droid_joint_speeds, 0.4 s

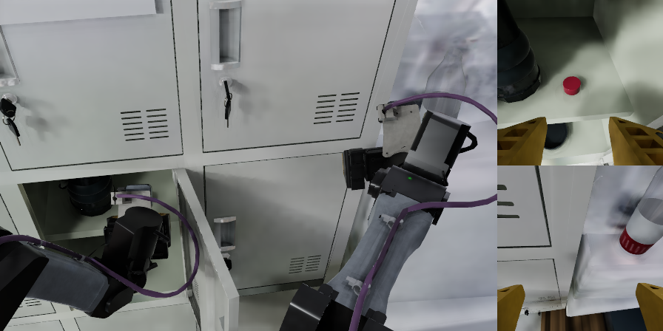R joints -40 71 61 -26 -25 -26, 326 -415 472, 83 -16 -53, -10 -99 14, 93. L joints -43 109 46 34 -32 -18, 395 -13 285, 90 -11 -42, -11 -99 3, 50. Camera -230 -77 1112, 66 -13 -74, -16 -99 3

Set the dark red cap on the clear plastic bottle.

[-0.34, 0.23, -0.29, 1.13, -0.43, 0.29, 0.00, 0.04, 0.10, 0.07, 0.03, 0.03, 0.03, 0.47]
